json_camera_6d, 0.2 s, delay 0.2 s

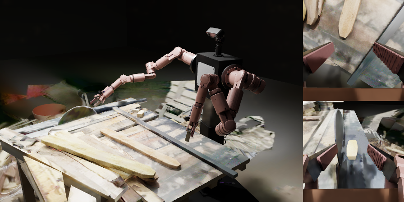R -458 27 2176, -70 65 -30, -58 -28 76, 68. L 198 202 1481, -23 94 25, 37 -16 92, 81. Camera 838, 0 -94 -34
{"right": {"position": [-0.458, 0.027, 2.176], "rotation": [-0.408, -0.709, -0.575, -0.581, -0.284, 0.762], "gripper": 0.068}, "left": {"position": [0.198, 0.202, 1.481], "rotation": [-0.902, -0.301, 0.311, 0.368, -0.156, 0.917], "gripper": 0.081}}

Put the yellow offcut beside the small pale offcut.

{"right": {"position": [-0.463, 0.042, 2.175], "rotation": [-0.415, -0.714, -0.565, -0.573, -0.277, 0.771], "gripper": 0.050}, "left": {"position": [0.198, 0.201, 1.481], "rotation": [-0.901, -0.303, 0.311, 0.369, -0.155, 0.917], "gripper": 0.081}}
